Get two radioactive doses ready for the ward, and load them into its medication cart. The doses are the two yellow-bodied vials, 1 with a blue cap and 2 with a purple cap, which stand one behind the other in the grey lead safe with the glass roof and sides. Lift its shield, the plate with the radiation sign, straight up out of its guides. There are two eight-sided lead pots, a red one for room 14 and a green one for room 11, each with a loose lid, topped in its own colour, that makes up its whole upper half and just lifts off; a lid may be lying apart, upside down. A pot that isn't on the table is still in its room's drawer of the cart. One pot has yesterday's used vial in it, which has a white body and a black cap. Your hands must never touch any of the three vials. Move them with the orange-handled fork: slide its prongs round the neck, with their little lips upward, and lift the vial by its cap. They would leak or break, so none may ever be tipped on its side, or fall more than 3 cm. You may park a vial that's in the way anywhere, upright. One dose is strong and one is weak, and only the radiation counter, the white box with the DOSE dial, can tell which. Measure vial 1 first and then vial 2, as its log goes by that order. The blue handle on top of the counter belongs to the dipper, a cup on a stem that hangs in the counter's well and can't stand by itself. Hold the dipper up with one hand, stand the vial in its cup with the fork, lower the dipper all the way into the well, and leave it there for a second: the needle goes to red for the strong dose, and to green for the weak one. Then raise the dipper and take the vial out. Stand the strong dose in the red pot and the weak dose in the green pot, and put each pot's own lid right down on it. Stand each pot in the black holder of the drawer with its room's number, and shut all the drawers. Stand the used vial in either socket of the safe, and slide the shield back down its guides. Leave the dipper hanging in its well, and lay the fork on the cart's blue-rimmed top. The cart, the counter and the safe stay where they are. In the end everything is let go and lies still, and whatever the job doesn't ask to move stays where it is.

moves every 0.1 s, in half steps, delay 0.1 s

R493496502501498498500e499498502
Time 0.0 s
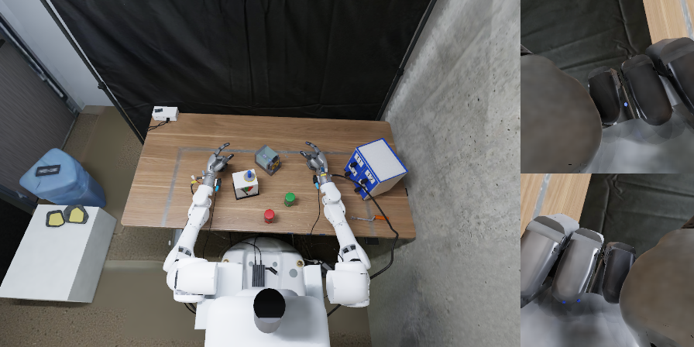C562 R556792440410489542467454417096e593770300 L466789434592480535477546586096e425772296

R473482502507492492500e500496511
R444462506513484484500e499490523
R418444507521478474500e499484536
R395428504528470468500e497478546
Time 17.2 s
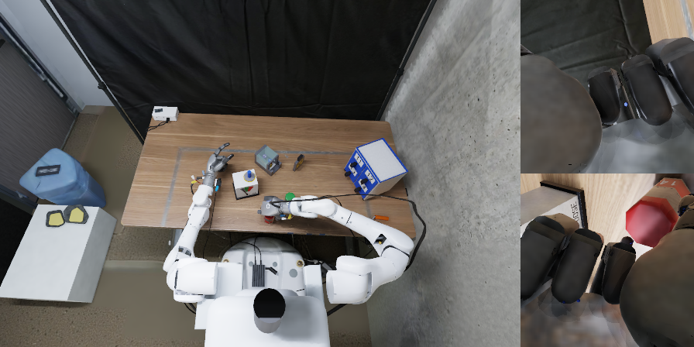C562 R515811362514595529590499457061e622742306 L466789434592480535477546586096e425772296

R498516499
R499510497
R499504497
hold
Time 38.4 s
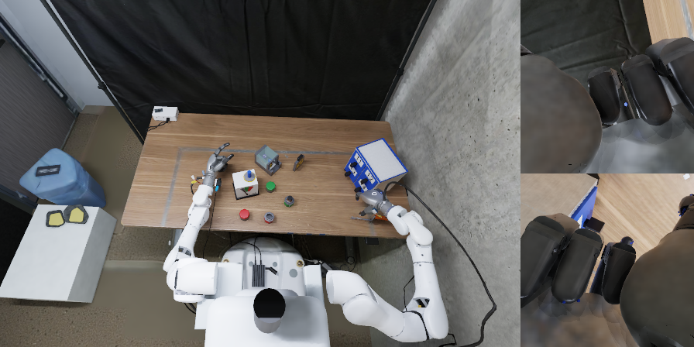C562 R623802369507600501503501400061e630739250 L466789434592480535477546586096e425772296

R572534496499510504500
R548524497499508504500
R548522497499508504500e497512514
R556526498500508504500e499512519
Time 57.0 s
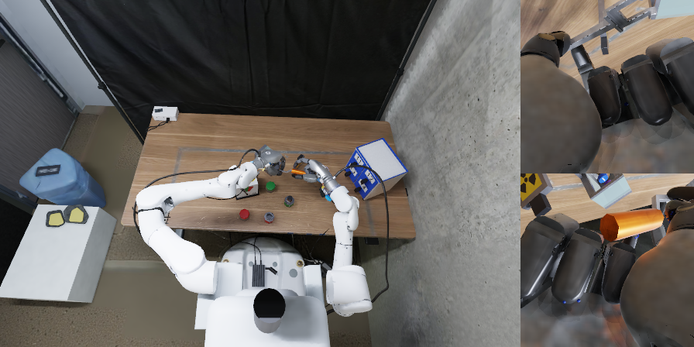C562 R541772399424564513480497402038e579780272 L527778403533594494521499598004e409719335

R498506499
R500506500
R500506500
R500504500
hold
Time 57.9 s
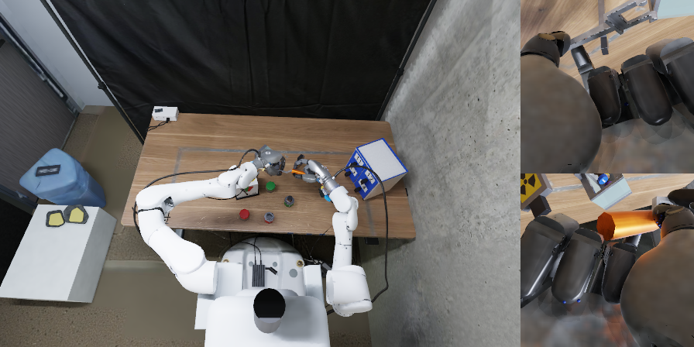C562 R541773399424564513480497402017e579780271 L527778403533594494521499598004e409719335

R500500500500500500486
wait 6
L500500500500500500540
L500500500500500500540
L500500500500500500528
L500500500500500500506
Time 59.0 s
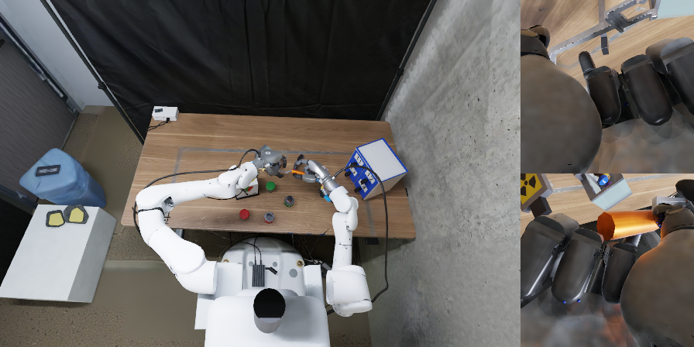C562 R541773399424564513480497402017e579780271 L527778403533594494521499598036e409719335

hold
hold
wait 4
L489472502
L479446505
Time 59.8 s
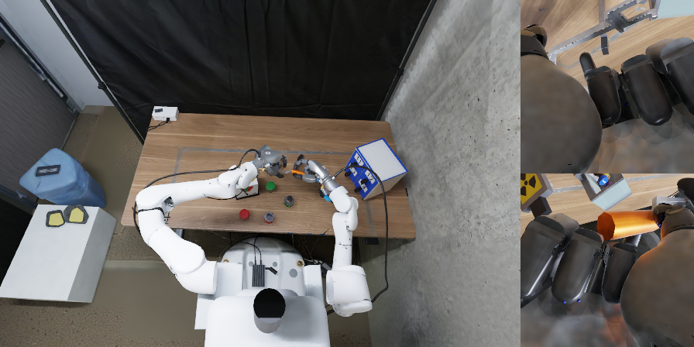C562 R541773399424564513480497402017e579780271 L527777402533594493521500598041e408718335

L453430510505506504500
L434432509506514511500
L422452513507516516500
L420466514509516516500
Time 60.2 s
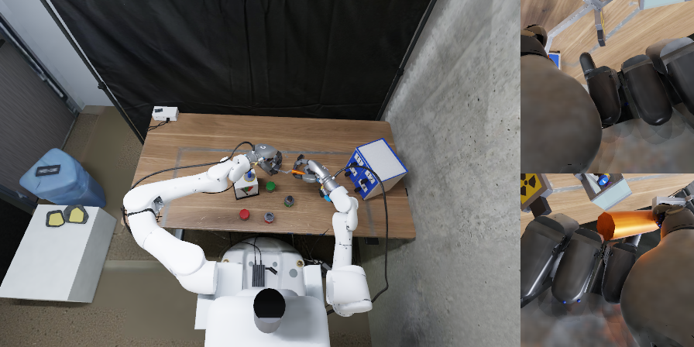C562 R541773399424564513480497402017e579780271 L519766402528596493528499596041e402712331

L432484510506512513500
L432506508506512513500
L429522505507516516500
L432530504503514514500
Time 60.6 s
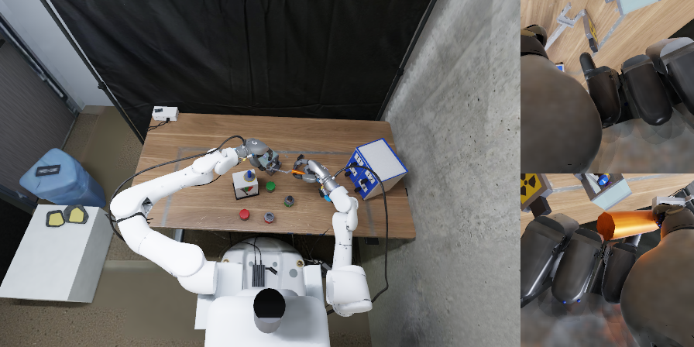C562 R541773399424564513480497402017e579780271 L506764403518598496540497592041e397707325

L438536506504512512500
L440542505504512512500
L443542503502510511500
L463530503501506509500
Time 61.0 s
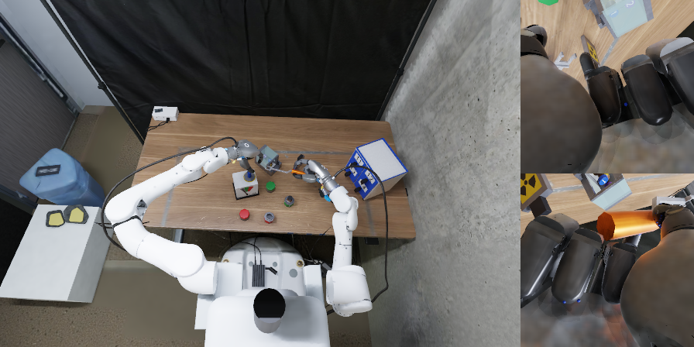C562 R541773399424564513480497402017e579780271 L495770404509600498549497587041e394706322

L471526502500504506500
L473526498500506504500
L472528500500506504500
L477526499500504504500
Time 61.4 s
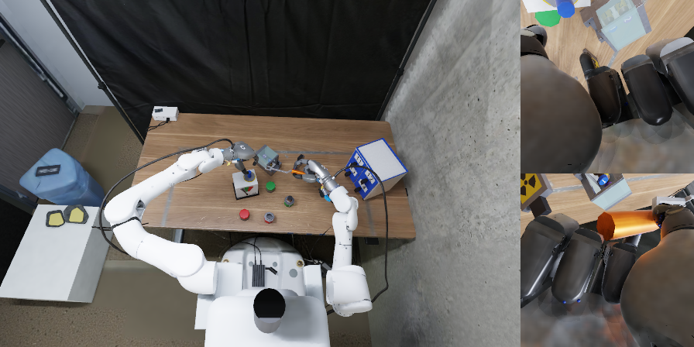C562 R541773399424564513480497402017e579780271 L489774404504600499554498584041e394707321

L481520499
L484518498499502504500
L485518500
L485516500500502504500e499512497
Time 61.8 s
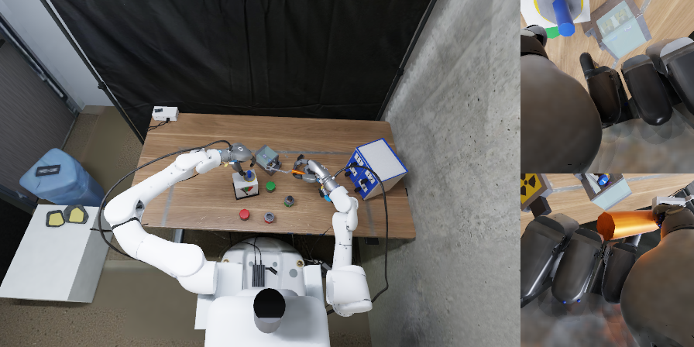C562 R541773399424564513480497402017e579780271 L486777404502600500556499583041e394707320

L488516497
L490512498499502502500
L492508499
L497504503
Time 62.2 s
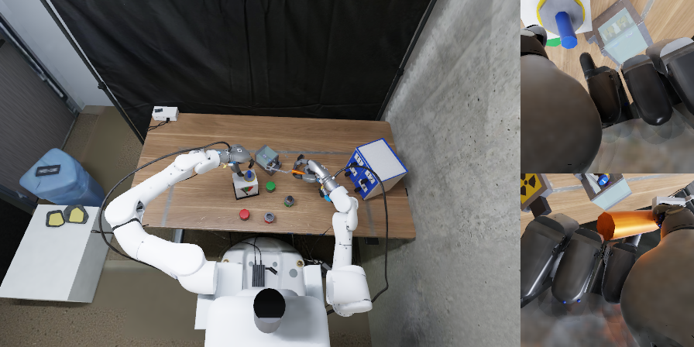C562 R541773399424564513480497402017e579780271 L484780404500600500557500582041e394709320

L499502502
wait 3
R501506503499502502490e497500497
R504520512499508502490e495500492
R508542523499518502490e492502482
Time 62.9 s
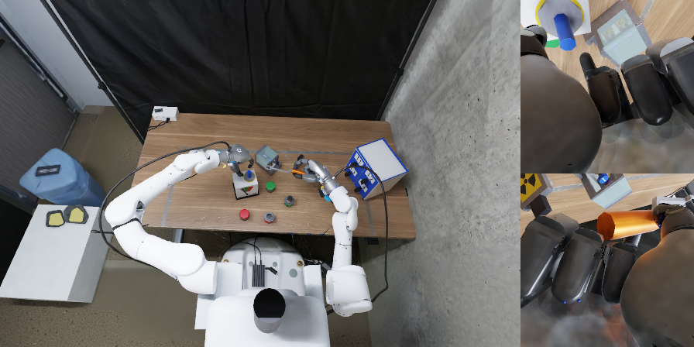C562 R541773400424563515479498402017e579780271 L484780404500600500557500582041e394709320

R511566528497524503490e489502474
R511584526497528503490e486502469
R515598521498530499490e484500464
R515606510497532497490e483500461
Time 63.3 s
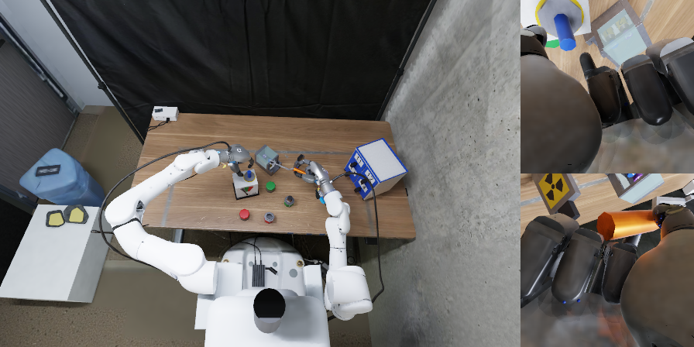C562 R544782406427562528464498407017e577780268 L484780404500600500557500582041e394709320

R515608500498530495490e483498461
R513602490499528491490e483498461
R512594481500526489490e484498464
R507578477499520491490e486496469
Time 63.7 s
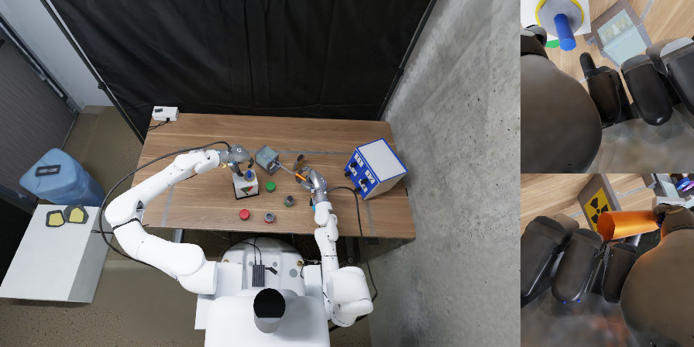C562 R550802408440565546441503419017e574780260 L484780404500600500557500582041e394709320

R502560477498514493490e490496477
R500538483500508496490e493498484
R497518490e497498492
R498510495
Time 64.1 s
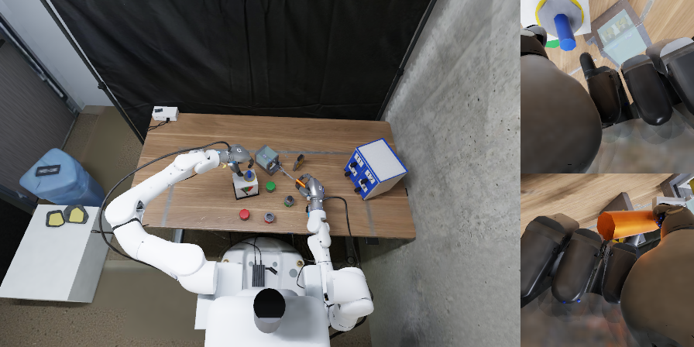C562 R551811405447567552434506425017e572779256 L484780404500600500557500582041e394709320

R499504497
R499504497
R499504497
R499504497
hold
R482506512 L514512501
R472506523 L526522506500502500500
R468502528 L531524503
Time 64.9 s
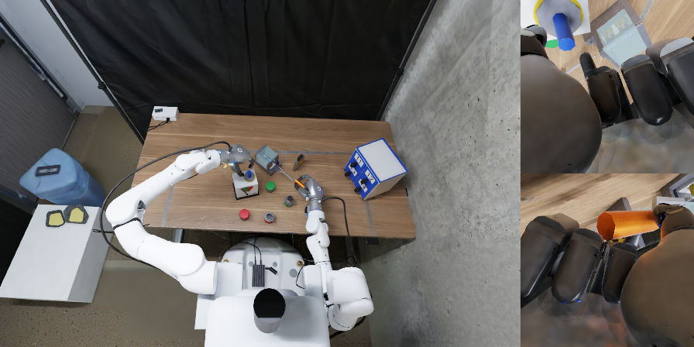C562 R550812405448568552434506425017e571779256 L484780404500600500557500582041e394709320

R475498525 L525522503500504500500
R488500515 L513522501
R495498507 L504522500
L500522496
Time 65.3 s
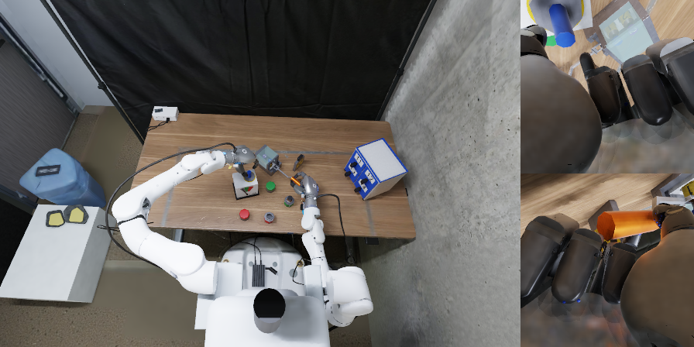C562 R545813409447568551434506425017e569780261 L489785406500600501559499581041e397711324

L501520496
L501518498
L500518500
L498516499
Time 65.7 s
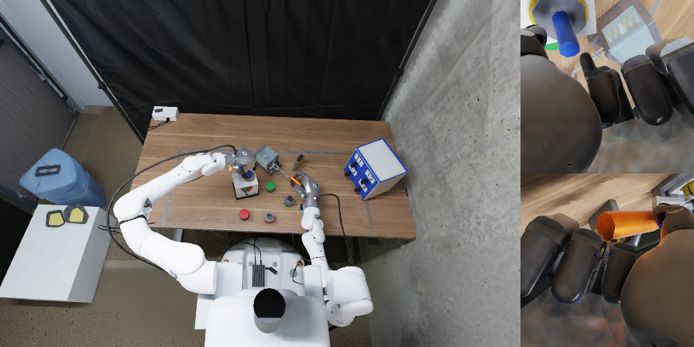C562 R545813410447568552434506425017e569780261 L489788405500600501559500581041e397712324

L499510497
L501506498
hold
hold
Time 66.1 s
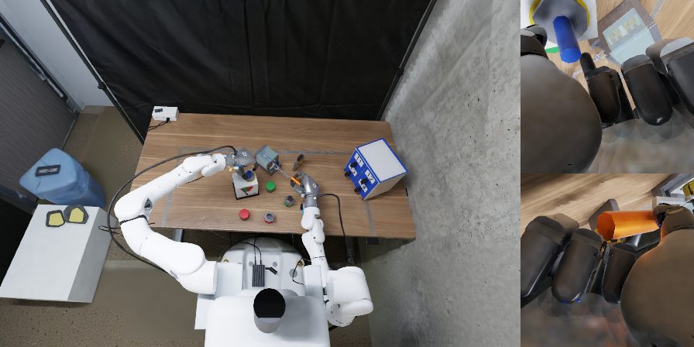C562 R545812410447568552434506425017e569780261 L489789405500600500559500581041e397713324

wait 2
R489500513 L500502500500500500460
R475498527498498499490 L500500500500500500460
R469496531 L500500500500500500487
R469494531 L499500497500500500487
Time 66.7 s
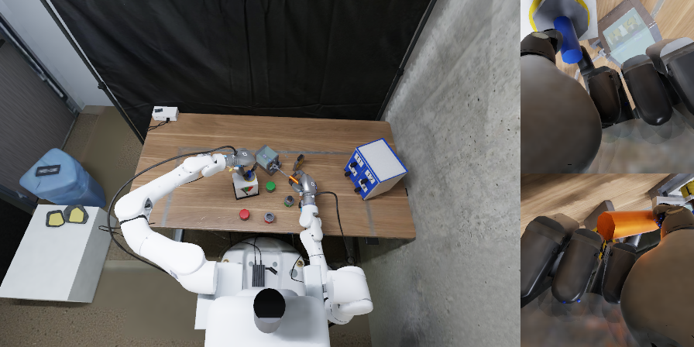C562 R542813413447568551435506424017e567780264 L489789405500600501559499581015e397713324

R472498528 L500494500500500500487
R473500526 L500488500
R483492517 L500478500498496499490
R493484508 L499470502500492500490
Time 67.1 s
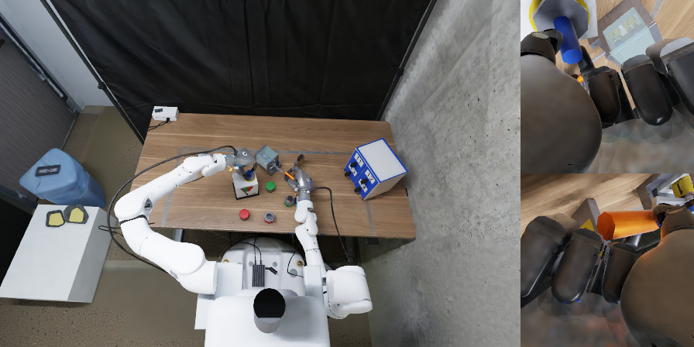C562 R537812417447568551435506424017e565781269 L489788405500600500558500581015e397713324

R499474502 L501460503500484500490
R500466500 L501450503500476500490
R500476500 L502444501502468501490
R499492497 L502442501503464499490
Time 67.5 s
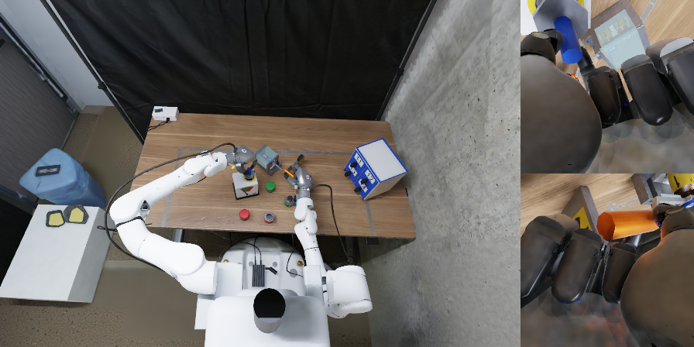C562 R537808418447568551435506424017e565781270 L489782406500600499546501589015e395711322

L503460499503480499490
L503466499503482499490
L502466501502478501490
L504462500502478501490
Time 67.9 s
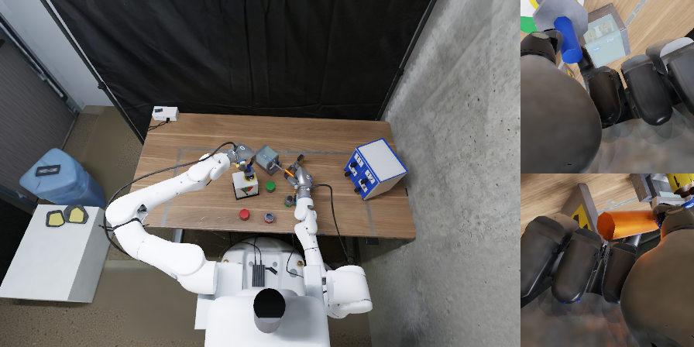C562 R537807418447568551435506424017e565781269 L488775406500600499529501596015e394709320

L506472500501486498490
L506476500501490498490
L503478499503492499490
L505476498503492499490
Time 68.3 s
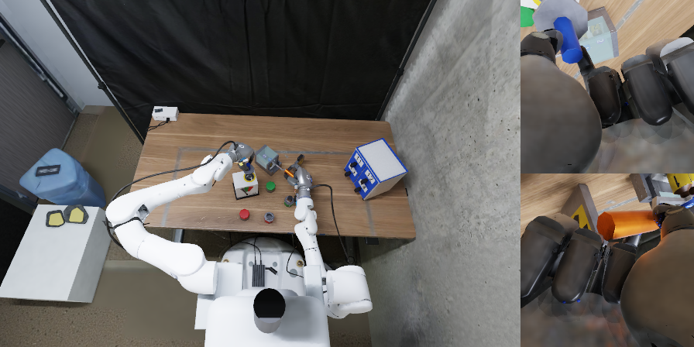C562 R537807418447568551435506424017e565781269 L488771406500600499518501598015e394708321

L504478500500490500490
L504476500500490500490
L505478498503494499490
L505486498
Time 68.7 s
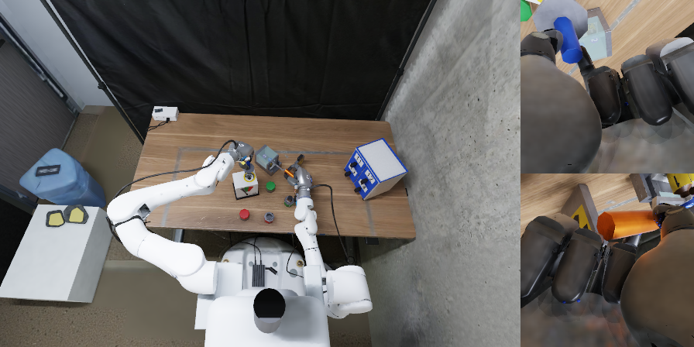C562 R537807418447568551435506424017e565781269 L488768405500600499511501599015e395708322

L504492500
L504494500
L503494499
L502494501
L504494500
L503494499
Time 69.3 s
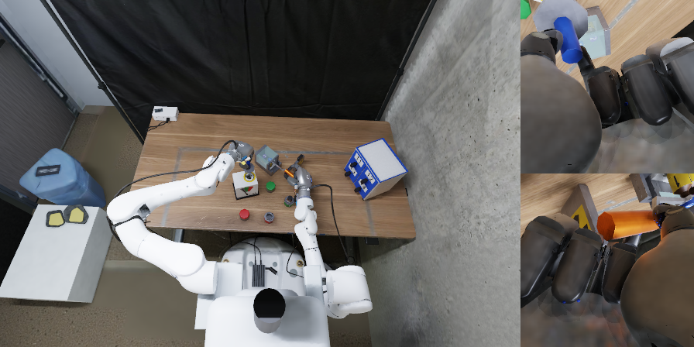C562 R537807418447568551435506424017e565781269 L488767405500600500510500599015e395708322

L502496501
hold
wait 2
R522500481
R544500459
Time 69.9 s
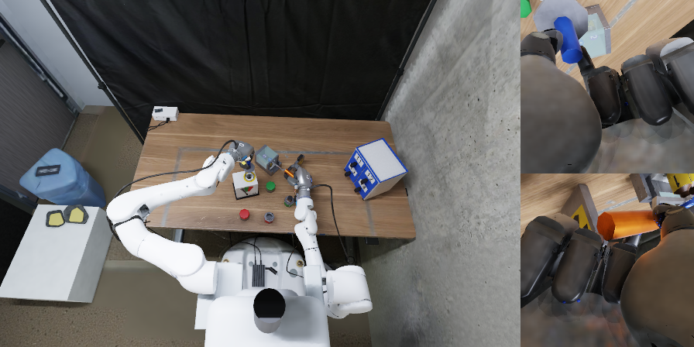C562 R537807417447568551435506424017e565781268 L489767405500600500511500599015e395707322

R544504465
R545508462
R550502455
R544504464
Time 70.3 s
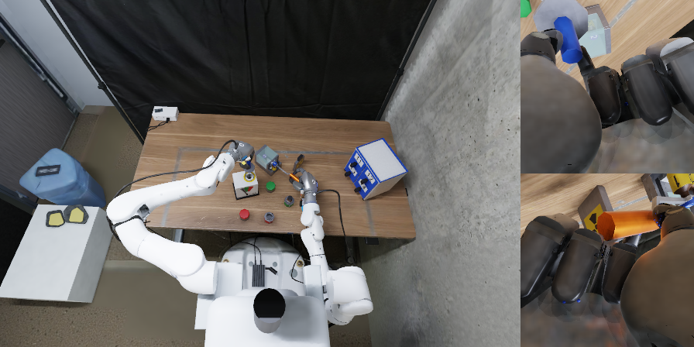C562 R544806410446568551435506424017e569780261 L489767405500600500511500599015e395707322

R532490463498492499490
R521470457500480500490
R506448468503470499490
R483444483501466496490
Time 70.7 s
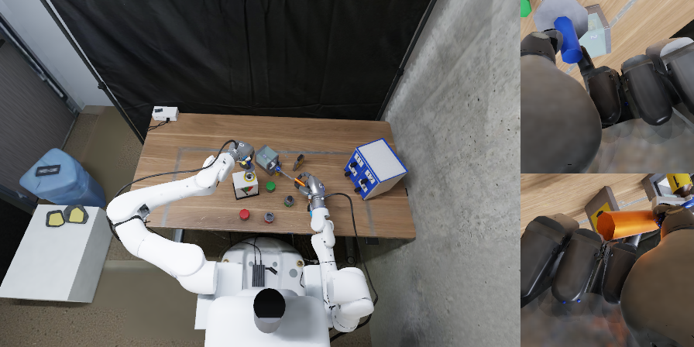C562 R548803403441567545443504418017e576779256 L489767405500600500511500599015e395707322

R469434497503464497490
R467428502503462497490
R469426503503462497490
R468426505505464498490
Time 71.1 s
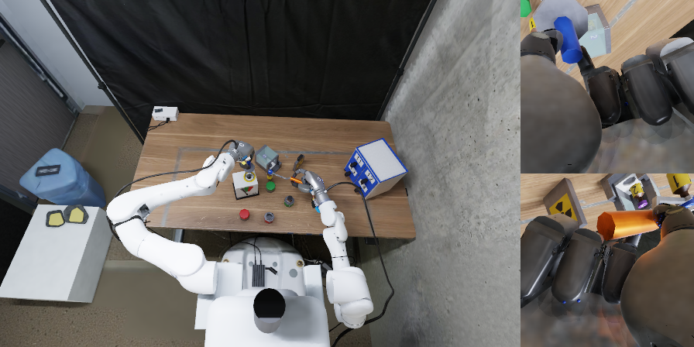C562 R541792400431567527467504406017e586778261 L489767405500600500511500599015e395707322

R468426505505464498490
R468430505503464499490
R486454509503480499490
R501480513503494497490
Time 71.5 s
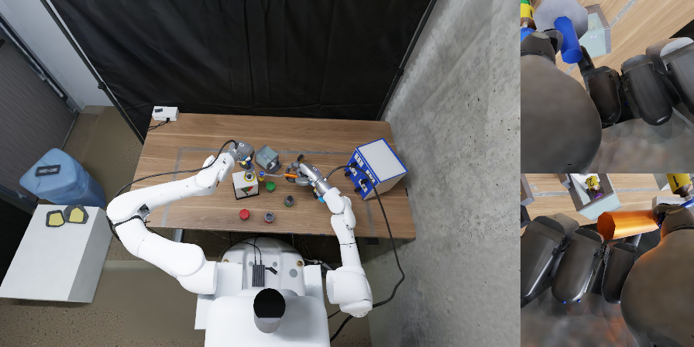C562 R533779399426567510491505401017e593776272 L489767405500600500511500599015e395707322

R504498506
hold
hold
hold
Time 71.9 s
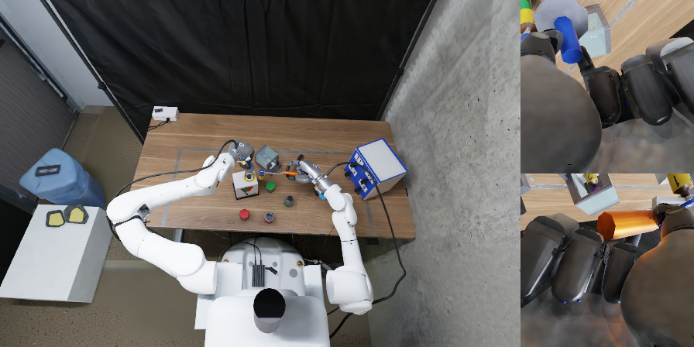C562 R533777400427567509493506400017e593776274 L489767405500600500511500599015e395707322

R482508502501502509490
R463516503502502516490
R451524500501500520490
R452526501500500517490
R456522502500500515490
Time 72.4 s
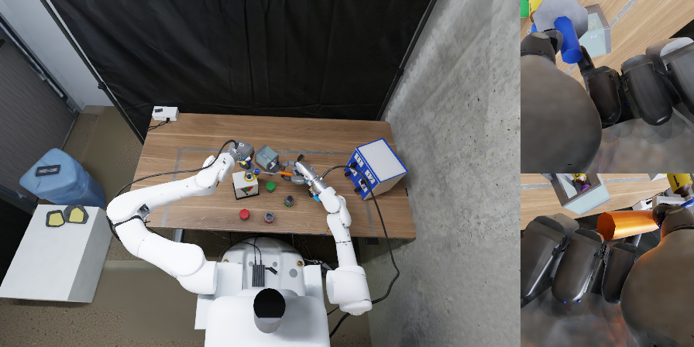C562 R528779400422561511491507401017e590777273 L489767405500600500511500599015e395707322

R458520503500500515490
R473514502501500509490
R489508502
R499504502
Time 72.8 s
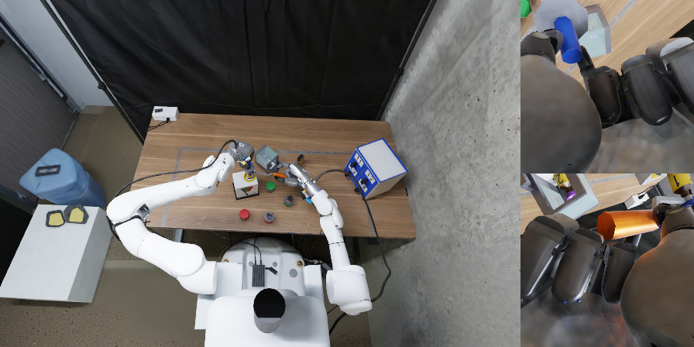C562 R520783401416554511491506401017e585778273 L489767405500600500511500599015e395707322

R499506502
R499508502
R502506501
R504504500
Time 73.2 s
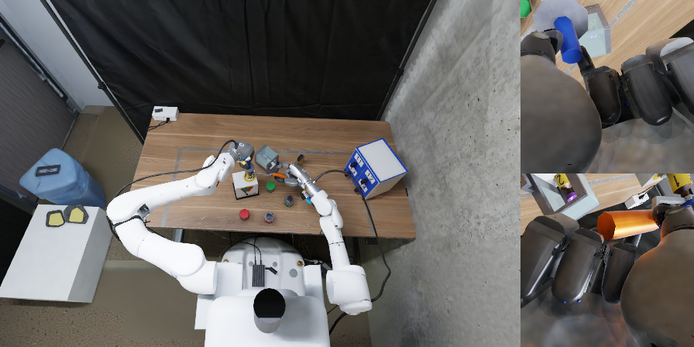C562 R520784401416554511491507401017e585778274 L489767405500600500511500599015e395707322

R509504499
R511506500
R504500501498502493490
R495492502497502486490
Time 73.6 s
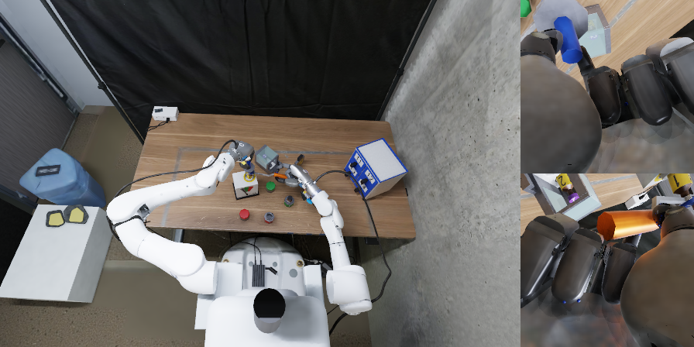C562 R521785401417554511491507401017e586778274 L489767405500600500511500599015e395707322

R486484499498500482490
R483482500499498480490
R487490501500498485490
R490498503500500489490
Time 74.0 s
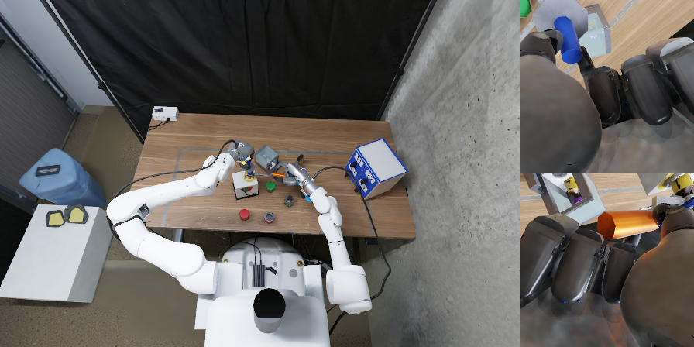C562 R519784401424564510491505401017e586778274 L489767405500600500511500599015e395707322

R494504500500500494490
R496502499
hold
hold
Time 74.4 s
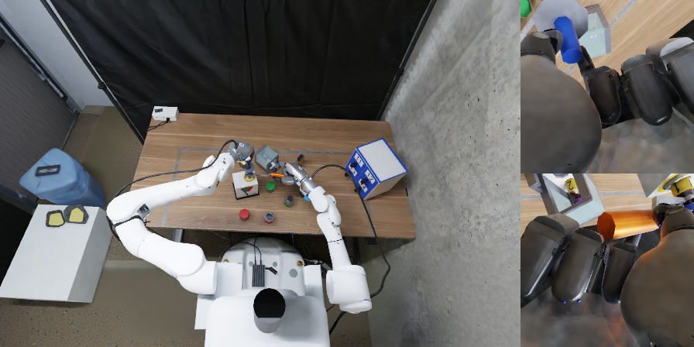C562 R518784401426567510492506401017e587778275 L489767405500600500511500599015e395707322

hold
R530500499
R560500494
R553504497
R553512486
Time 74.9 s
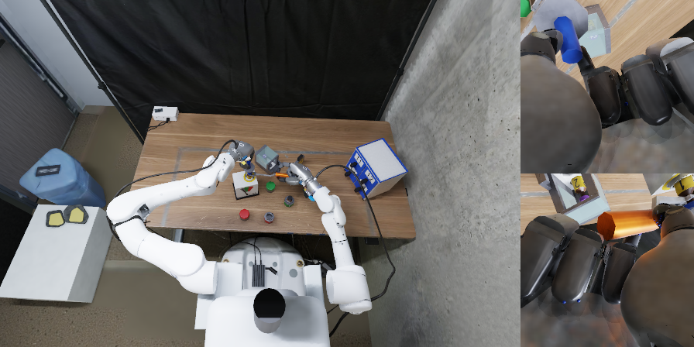C562 R524784401426567510492507401017e589777274 L489767405500600500511500599015e395707322

R558512473
R554514478
R534524462
R521530442
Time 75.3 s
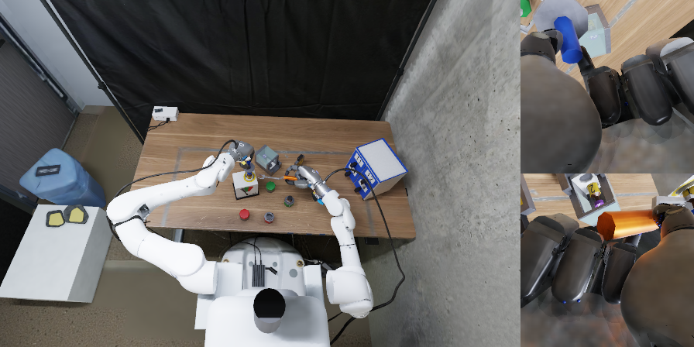C562 R533785397426567511492507401017e593776270 L489767405500600500511500599015e395707322

R521536431
R519538428 L499514497
R518538427 L499526497
R516540427 L498538493
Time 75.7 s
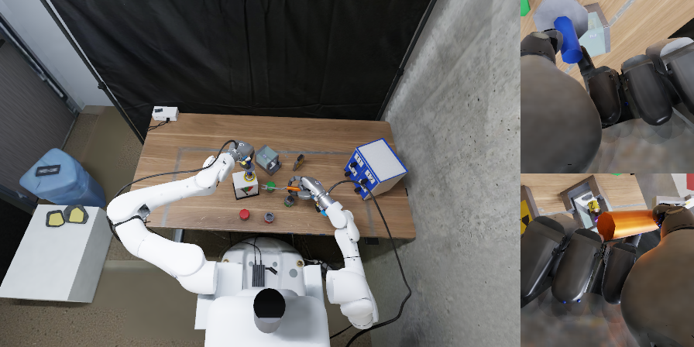C562 R537791385427567511492507401017e595774258 L489767406500600501511499599015e395708322

R512526453 L498548495
R506514479 L500558496
R501500496 L498564495
L498560493
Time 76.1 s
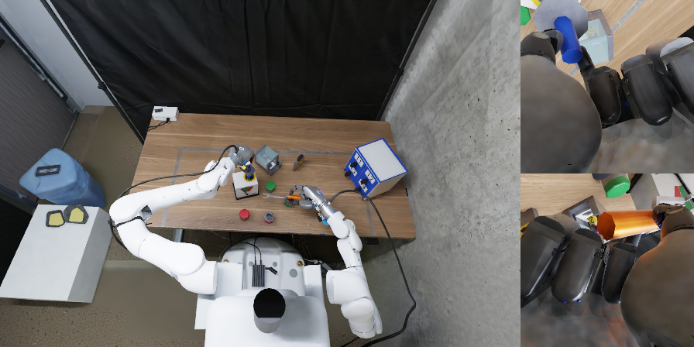C562 R538795377427567510492506401017e595772250 L489775406500600501510499599015e396711322

L500544494
L501536496
L501532498
L500528496
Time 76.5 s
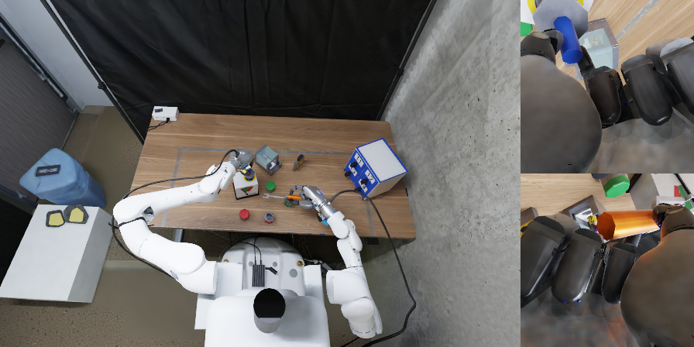C562 R538795377427567510492506401017e595772250 L489782405500600501510499599015e396714323

L501524496
L501520498
L501520498
L499518497
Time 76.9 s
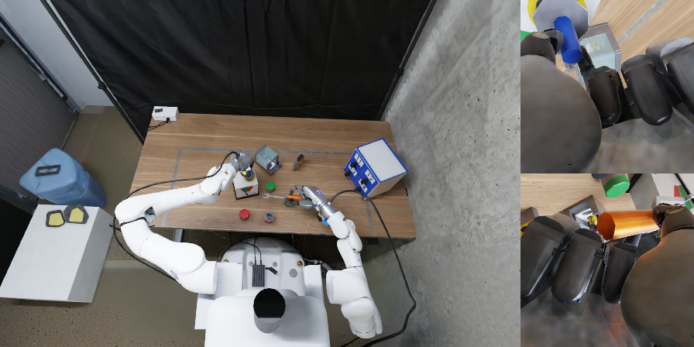C562 R538795377427567510492506401017e595772250 L489786406500600501510499599015e397716323

L500520496
L500520496
L501516496
L501510496
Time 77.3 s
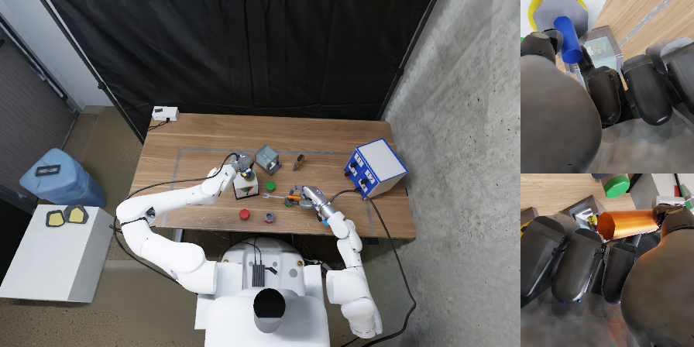C562 R538795377427567510492506401017e595772250 L489789406500600501510499599015e397717323

L501506498
L499506497
L499506497
L499506497
L499504497
L499504497
L499504497
L499504497
L499504497
L499504497
L499504497
